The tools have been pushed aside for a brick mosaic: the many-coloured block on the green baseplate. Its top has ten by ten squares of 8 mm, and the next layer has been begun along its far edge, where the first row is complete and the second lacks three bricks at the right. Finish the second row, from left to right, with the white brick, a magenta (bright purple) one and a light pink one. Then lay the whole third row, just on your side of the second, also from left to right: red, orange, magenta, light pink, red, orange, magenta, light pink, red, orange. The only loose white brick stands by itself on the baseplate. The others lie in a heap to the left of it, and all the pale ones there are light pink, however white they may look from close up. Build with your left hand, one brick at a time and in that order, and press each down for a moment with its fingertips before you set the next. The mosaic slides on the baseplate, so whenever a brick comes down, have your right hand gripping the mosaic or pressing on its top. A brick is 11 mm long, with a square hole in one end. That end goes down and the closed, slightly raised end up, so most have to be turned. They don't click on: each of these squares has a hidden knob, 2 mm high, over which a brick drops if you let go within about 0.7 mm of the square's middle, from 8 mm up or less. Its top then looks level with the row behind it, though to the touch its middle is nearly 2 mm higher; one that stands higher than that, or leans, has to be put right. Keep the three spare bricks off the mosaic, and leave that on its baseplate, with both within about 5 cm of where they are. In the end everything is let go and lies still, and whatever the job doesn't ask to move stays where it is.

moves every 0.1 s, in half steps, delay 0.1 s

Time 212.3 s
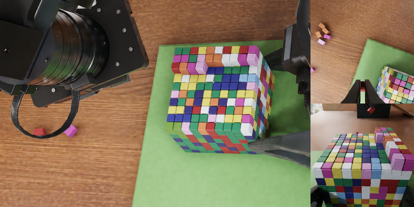C556 R457666335402514517517500598081 L432650343497589545598495517006

L498490482543516517500
L500492480545516517500
L500496480545516517500
L499498478545516517500
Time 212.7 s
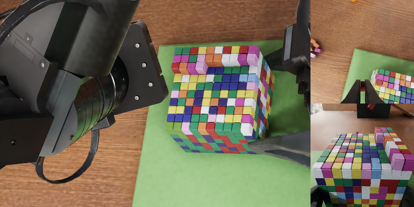C556 R457666335402514517517500598081 L437647341502575566600493505006

L499500478543514517500
L499504478543514517500
L501506477542514515500
L503510477542514515500
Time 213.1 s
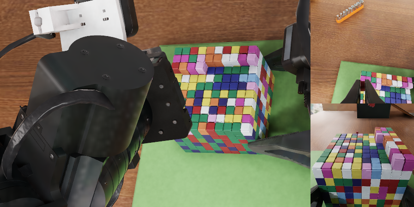C556 R457666335402514517517500598081 L443645339512552585599490492006

L505520476539512518500
L493532479524508523500
L488540482512504526500
L493530487508502519500
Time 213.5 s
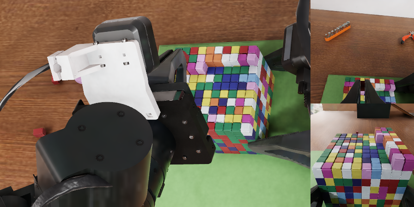C556 R457666335402514517517500598081 L447646337518535592598492484006

L501528487507502515500
L499530488505502515500
L493528489505500513500
L492526490503500512500
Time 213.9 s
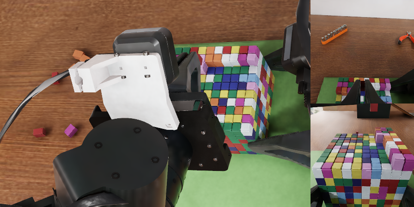C556 R457666335402514517517500598081 L450647337519531593598494482006

L493526489501500512500
L496526491498500511500
L494522493500500508500
L495514495499498506500
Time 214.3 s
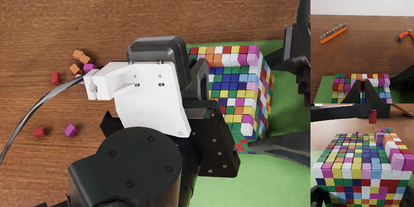C556 R457666335402514517517500598081 L451650337518531593598497482006

L492508494
L492506494
L495504495
L495504497
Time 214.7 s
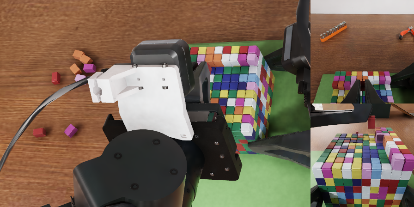C556 R457666335402514517517500598081 L451650336518532593598498482006

L495504497
L495504497
L495504497
L496504499
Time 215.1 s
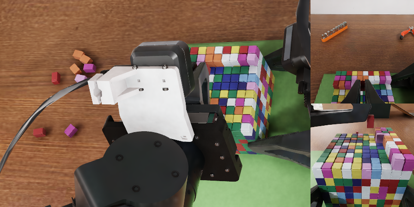C556 R457666335402514517517500598081 L450650336517531593598499483006

L498504498
L498504498
L498504498
L498504498
L498504498
L498504498
L498504498
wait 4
L498506502
L497510505
L497510507
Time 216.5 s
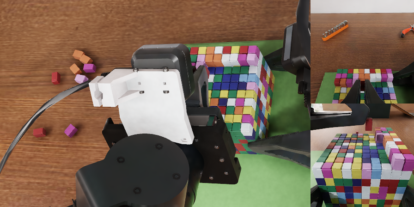C556 R457666335402514517517500598081 L450652336517532593598500483006

L500508508498500498500
L502508510
L503504512
L503504514
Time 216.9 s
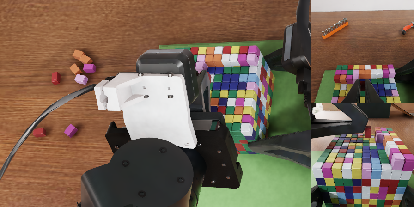C556 R457666335402514517517500598081 L450654336516533593598502482006

L505498513
L505496513
L505494511
L505492511
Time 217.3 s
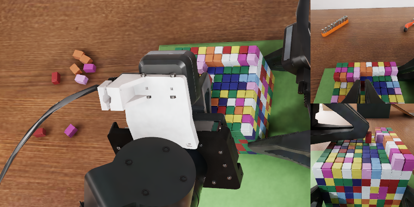C556 R457666335402514517517500598081 L449655336516534593598502482006

L507492511
L507492511
L506492509
L508492506
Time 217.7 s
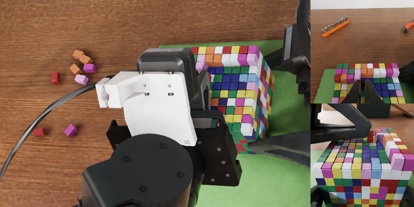C556 R457666335402514517517500598081 L449655337516534593598501482006

L507492505
L507492505
L505494503
L500496502
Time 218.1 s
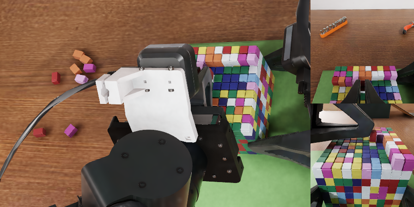C556 R457666335402514517517500598081 L450654338517533593598499482006

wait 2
L501500504
L501500506
L500502508
L499504506
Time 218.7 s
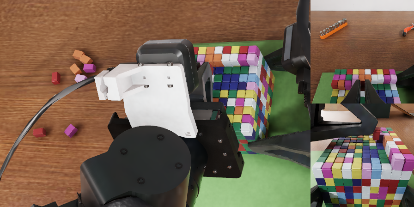C556 R457666335402514517517500598081 L450654338517533593598499482006

L499506506
L501506504
L501506504
L501504504
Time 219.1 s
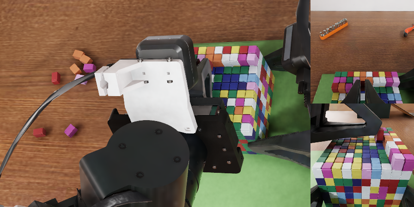C556 R457666335402514517517500598081 L450654339517533593598499482006

L501502504
hold
hold
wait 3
L500500500500500500526
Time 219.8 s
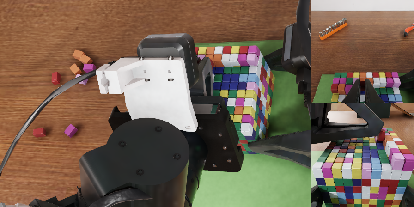C556 R457666335402514517517500598081 L450654340517533593598499482006

L500498500500500500526
L500500498500500500514
hold
hold
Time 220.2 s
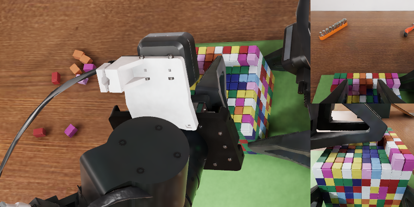C556 R457666335402514517517500598081 L450654340517533593598499482031

hold
L500496498500500500469
L500494498500500500469
L500494502500500500490
L503492505
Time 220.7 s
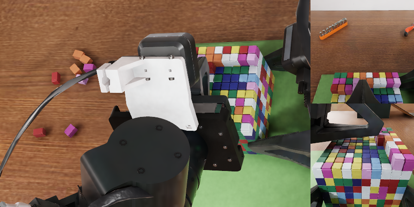C556 R457666335402514517517500598081 L450655340517533593598499482000

L504492509
L504494509
L503502505
L502510502
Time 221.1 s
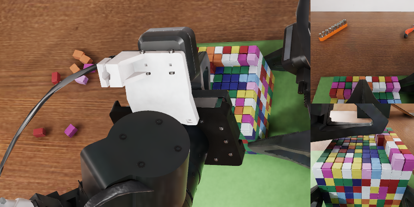C556 R457666335402514517517500598081 L451654341517533593598499482000

L500516500497500503500
L497518497495502505500
L498512498
L498512498
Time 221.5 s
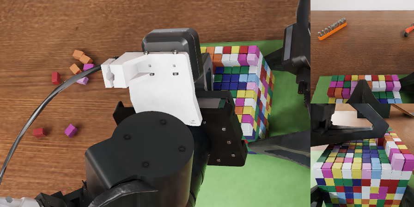C556 R457666335402514517517500598081 L451655341517533593598499482000

L497512497
L497512497
L495512497
L497512497
L495512497
L496510499
L496510499
L495510497
L495510497
L496510499
L496508499
L500464502505498495500
L503420505513498485500
L500406502513500483500
L500402502513500483500
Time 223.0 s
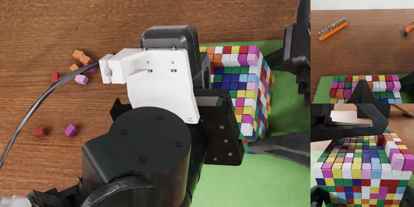C556 R457666335402514517517500598081 L451651341518533593598499481000

L495430503506508490500
L489456507501514496500
L482474510494528501500
L475486510489538505500
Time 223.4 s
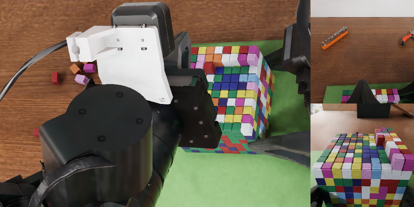C556 R457666335402514517517500598081 L448646342521535591598499478000

L478488511485548505500
L487488507485554505500
L495480505488558503500
L501470504492562502500
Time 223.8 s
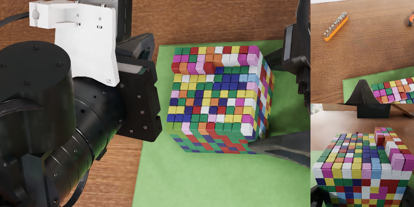C556 R457666335402514517517500598081 L438650346531551581593501464000

L504458509496562501500
L508442519502564498500
L510432525508564498500
L506434525508564500500
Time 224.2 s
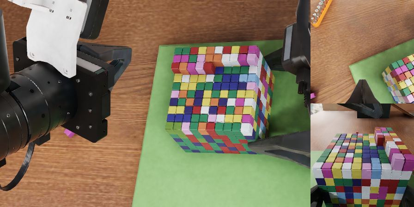C556 R457666335402514517517500598081 L430653347546565560580497441000

L504442526511562502500
L498452529512562506500
L496456530514562507500
L493458534516562509500
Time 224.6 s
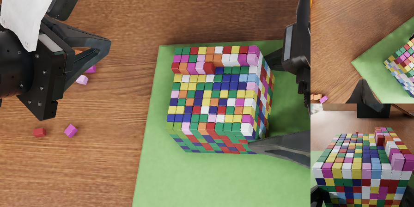C556 R457666335402514517517500598081 L425652348556572541565493425000

L490460537518560508500
L486464540521560510500
L485470542523558511500
L483476545525558513500
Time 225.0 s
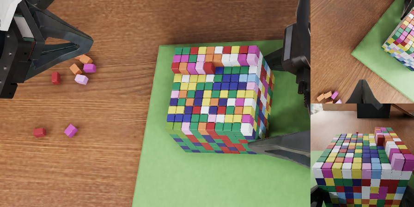C556 R457666335402514517517500598081 L420652350560578517541489409000

L481484543526558515500
L479490544526556515500
L477496544526556517500
L473502543525554519500
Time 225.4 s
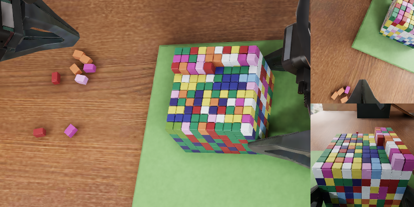C556 R457666335402514517517500598081 L416653353558582501516490402000

L471510543525554521500
L470518541526554523500
L472522539526554523500
L473524535524554523500
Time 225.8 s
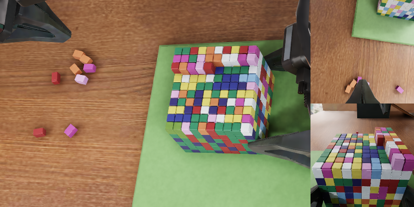C556 R457666335402514517517500598081 L411657356549586490492493401000

L475524534524552523500
L477524534523550521500
L482516531520540518500
L488514527520534516500
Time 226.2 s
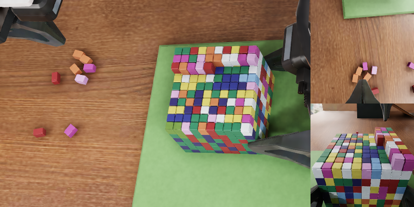C556 R457666335402514517517500598081 L406663359539591485471496404000

L491510525517528513500
L494508526517524513500
L499504525514520509500
L503504524514514507500
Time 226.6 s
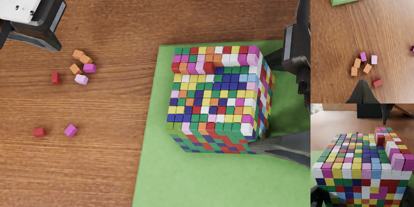C556 R457666335402514517517500598081 L404665359534593483462497408000

L509504523513512505500
L511508522511510504500
L513506520511508504500
L512504518511506504500
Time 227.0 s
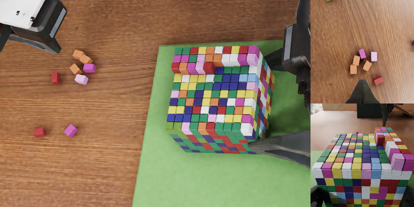C556 R457666335402514517517500598081 L403667360532593483459497409000

L512498518511506504500
L513496513509506502500
L513496511509506502500
L513496513509506502500
